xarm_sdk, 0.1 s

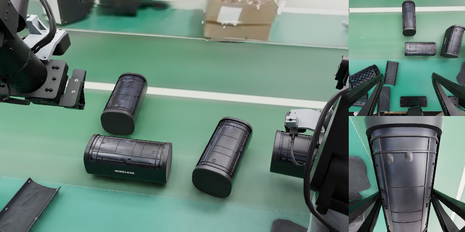R 397 -307 123, 18 4 -98, 97 -19 17, 96. L 273 225 307, 48 1 -88, 1 -100 -1, 98. Camera -138 -52 647, 76 11 -64, 14 -99 0
right.set_servo_cartesian([396.7, -307.1, 123.2, 170.4, -3.9, 79.5])
right.set_gripper_position(829)
left.set_servo_cartesian([272.6, 224.7, 306.6, -179.5, -28.5, 0.2])
left.set_gripper_position(850)

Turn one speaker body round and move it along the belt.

right.set_servo_cartesian([386.2, -315.2, 109.3, 175.9, -7.2, 87.9])
right.set_gripper_position(511)
left.set_servo_cartesian([272.5, 224.7, 306.8, -179.5, -28.5, 0.2])
